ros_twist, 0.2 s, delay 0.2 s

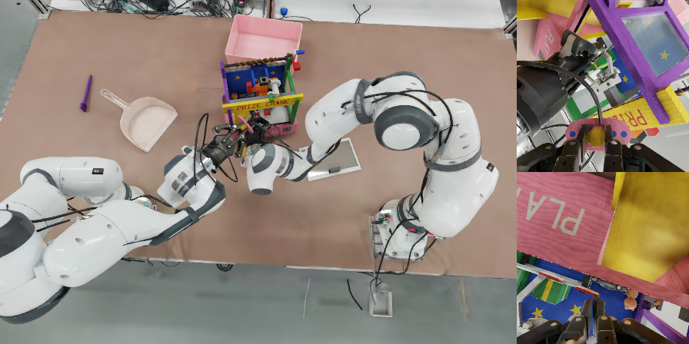R 359 57 122, 96 14 -24, -22 91 -34, 7. L 241 86 236, 80 -58 -17, 58 66 48, 18. Camera -207 10 1090, 32 1 -95, 5 -100 1

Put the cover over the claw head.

right_twist: {linear: {x: 0.006, y: -0.001, z: 0.000}, angular: {x: 0.00, y: 0.00, z: 0.00}}
right_gripper: {position: 0.000}
left_twist: {linear: {x: 0.000, y: 0.000, z: 0.000}, angular: {x: 0.00, y: 0.00, z: 0.00}}
left_gripper: {position: 0.000}
